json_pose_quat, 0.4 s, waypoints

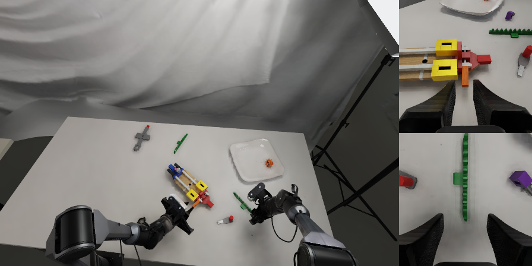R 254 -273 60, 19 18 -97, 69 -73 0, 55. L 235 11 73, 66 -52 -54, -65 -76 -6, 23. Camera -70 -37 919, 64 3 -77, 9 -100 3
{"right": {"position": [0.254, -0.273, 0.060], "rotation": [0.050, -0.921, -0.366, -0.122], "gripper": 0.055}, "left": {"position": [0.235, 0.011, 0.073], "rotation": [0.141, 0.818, -0.320, 0.457], "gripper": 0.023}}

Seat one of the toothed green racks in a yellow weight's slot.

{"right": {"position": [0.255, -0.268, 0.046], "rotation": [0.049, -0.920, -0.369, -0.123], "gripper": 0.033}, "left": {"rotation": [0.141, 0.818, -0.319, 0.457]}}
